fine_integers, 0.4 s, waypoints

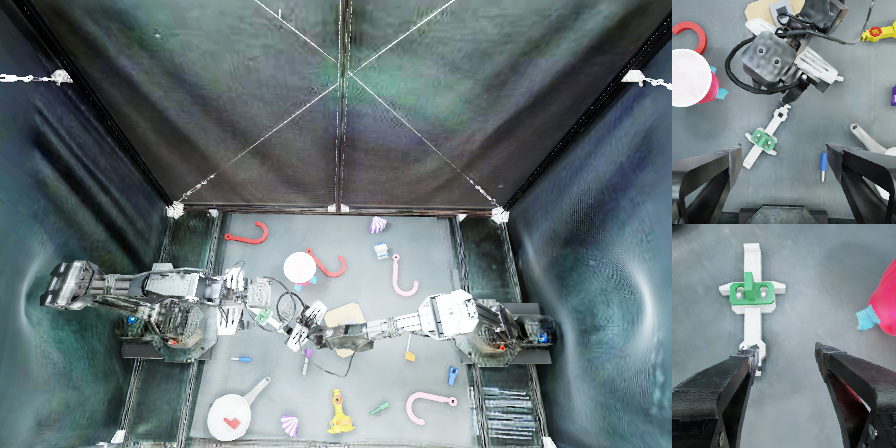R 27 143 76, 41 60 -69, 82 -57 -1, 41. L -2 213 294, 1 -38 -93, -100 -1 -1, 61. Camera -219 16 1240, 44 -1 -90, 1 -100 1
2722,14294,7606,-22917,-11964,-9790,4117,-189,21343,29438,20256,-19984,4057,6100

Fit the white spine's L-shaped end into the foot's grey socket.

809,16626,5990,-22733,-11920,-9746,4000,-365,21213,29886,20151,-19869,4247,6100
